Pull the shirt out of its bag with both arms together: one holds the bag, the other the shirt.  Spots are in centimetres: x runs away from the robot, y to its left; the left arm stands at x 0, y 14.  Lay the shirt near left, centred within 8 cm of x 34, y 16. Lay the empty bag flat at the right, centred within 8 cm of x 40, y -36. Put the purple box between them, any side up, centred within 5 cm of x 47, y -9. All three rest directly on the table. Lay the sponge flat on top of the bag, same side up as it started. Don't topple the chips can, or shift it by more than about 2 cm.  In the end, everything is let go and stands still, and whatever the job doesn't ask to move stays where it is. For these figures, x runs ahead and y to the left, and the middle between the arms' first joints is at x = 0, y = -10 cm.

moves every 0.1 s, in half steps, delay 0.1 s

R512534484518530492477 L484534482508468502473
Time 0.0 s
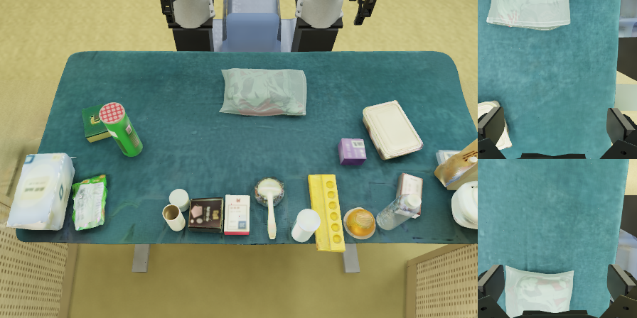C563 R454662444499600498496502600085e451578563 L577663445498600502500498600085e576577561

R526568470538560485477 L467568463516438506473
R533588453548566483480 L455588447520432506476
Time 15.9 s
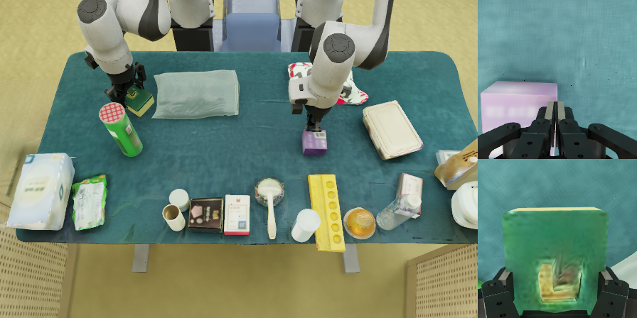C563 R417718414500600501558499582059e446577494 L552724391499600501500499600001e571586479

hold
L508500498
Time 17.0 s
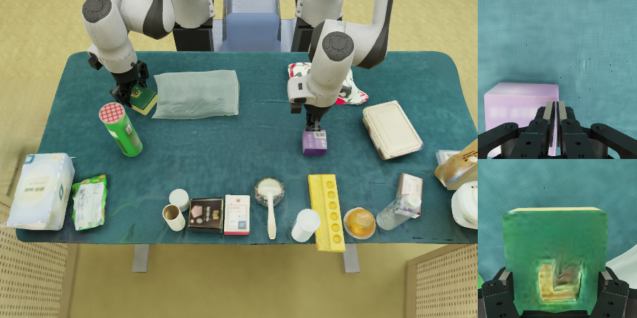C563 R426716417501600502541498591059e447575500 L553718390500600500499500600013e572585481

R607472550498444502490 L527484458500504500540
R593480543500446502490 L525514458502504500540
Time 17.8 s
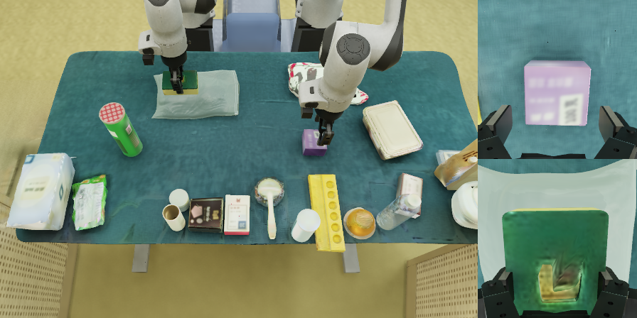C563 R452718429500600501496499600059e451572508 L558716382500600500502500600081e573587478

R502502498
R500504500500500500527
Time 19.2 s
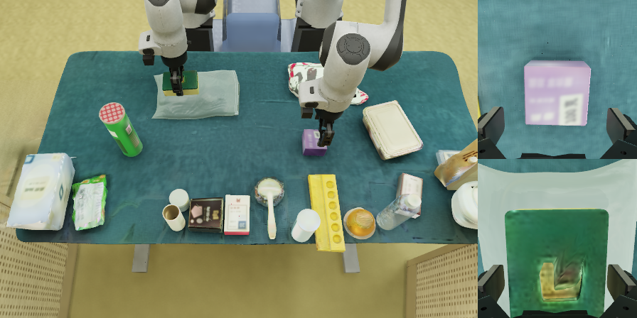C563 R452717428500600501496499600085e451572510 L558717383500600501502499600085e573588477

R500416502 L496578500
R498408504 L500572498
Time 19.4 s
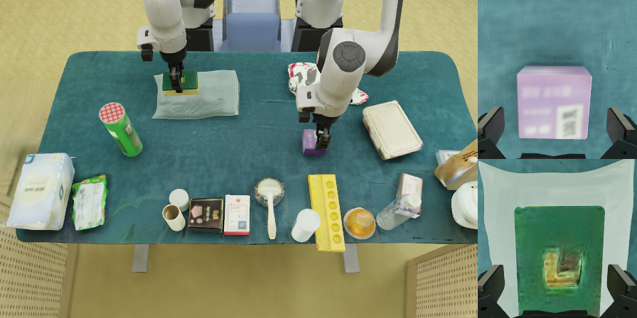C563 R452709428500600501496499600085e450571517 L557726383500600501502499600085e572591474

R498408504 L502544496
R498408504 L500528496
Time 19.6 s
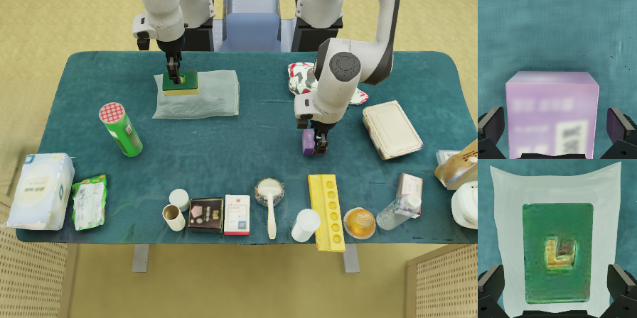C563 R452699428500600501496499600085e448570526 L557732383500600501502499600085e572593471

R498446504 L500510496500498500460
R496486504 L500502498500498500460
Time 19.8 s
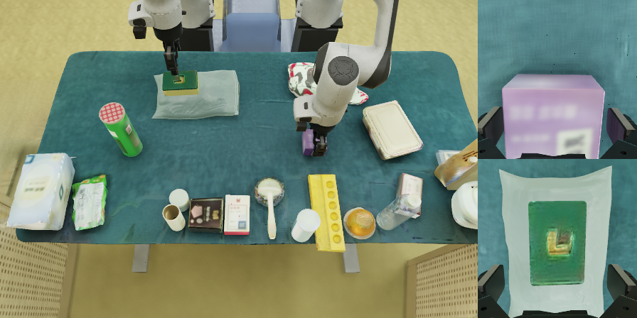C563 R452691428501600501496499600085e448570531 L557733383500600501502499600082e572594470

R496512502 L500498498500500500460
R496506498 L500498500500500500460
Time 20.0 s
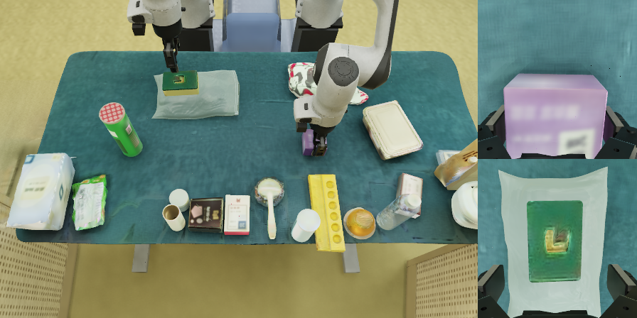C563 R452692429500600502496498600085e448570531 L557733383500600501502499600067e572594470

L500500500500500500460
L500500500500500500460
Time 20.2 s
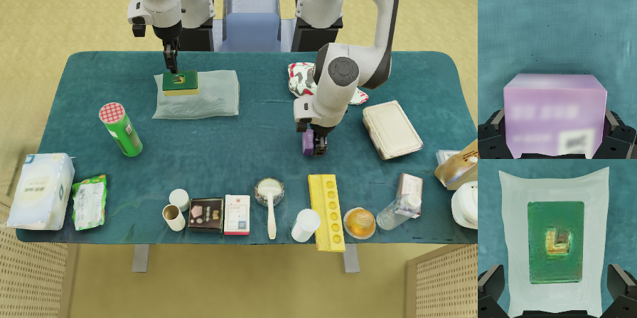C563 R452692428500600501496499600085e448570531 L557733383500600501502499600067e572594470

L500500500500500500460
hold
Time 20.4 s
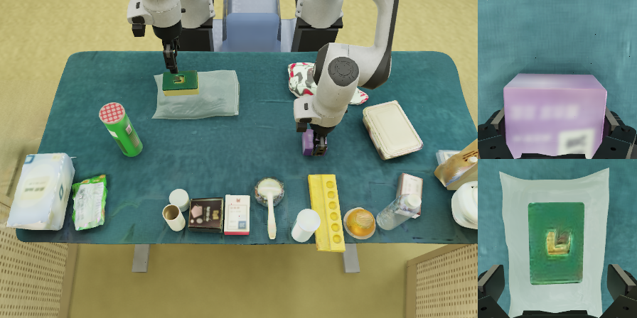C563 R452692428500600501496499600085e448570531 L557733383500600501502499600067e572594470

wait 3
L494468504
L490436508
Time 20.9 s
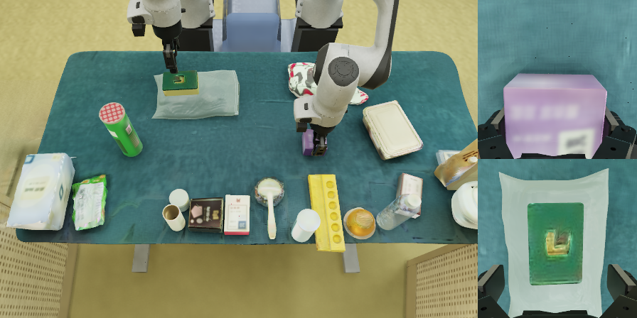C563 R452692429500600501496499600085e448570531 L557732383500600501502499600067e572593471

L455442533
L423476557
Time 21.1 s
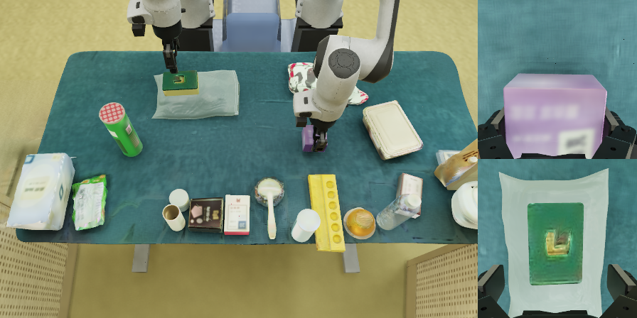C563 R452692429500600501496499600085e448570531 L554723385500600501502499600067e571590475

L401508568
L407502563
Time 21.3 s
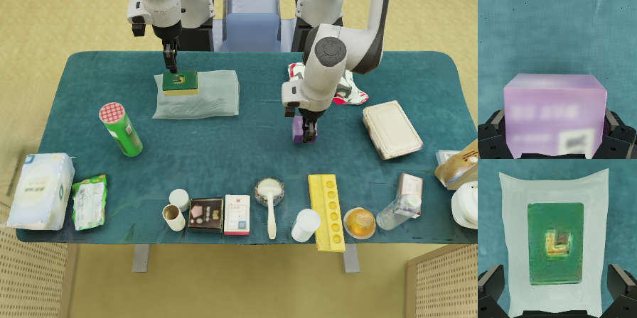C563 R452692429500600501496499600085e448570531 L542725393500600501502499600067e568587478

L419492559
L415496563
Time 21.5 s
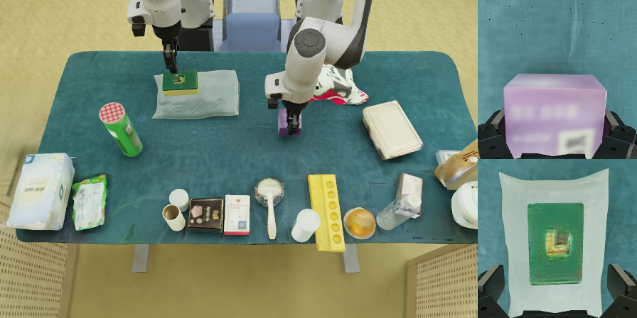C563 R452692429500600501496499600085e448570531 L536724397500600501502499600067e566586480

L415504559
L421504555
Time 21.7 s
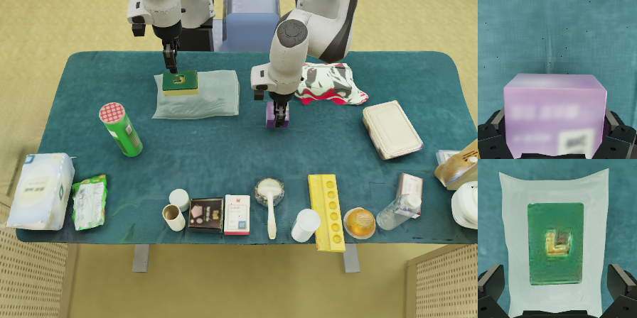C563 R452692429500600501496499600085e448570531 L524724406500600501502499600067e562585484

L458526529
L488548510
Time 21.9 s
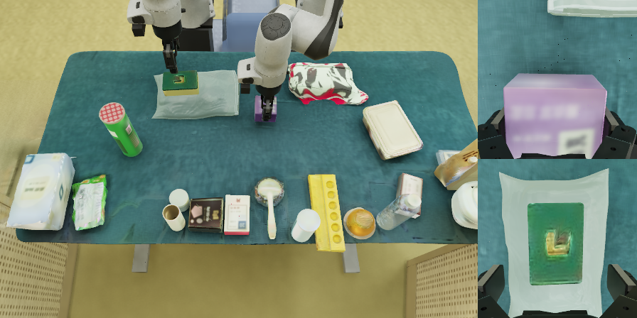C563 R452692429500600501496499600085e448570531 L517725410500600501502499600067e560585483

L506546494
L502524494
